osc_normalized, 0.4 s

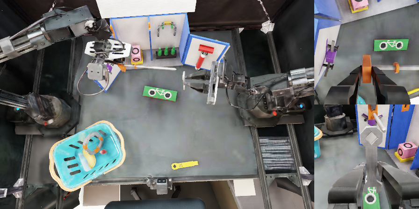R 58 -102 220, 22 96 -18, 98 -22 0, 14. L 133 137 232, -4 -17 -99, -21 -96 17, 14. Camera -182 14 814, 25 -1 -97, -5 -100 -1

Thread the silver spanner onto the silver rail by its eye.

[0.119, 0.066, -0.031, -0.019, 0.016, 0.012, 1.00, 0.000, 0.000, 0.000, 0.000, 0.000, 0.000, 1.00]
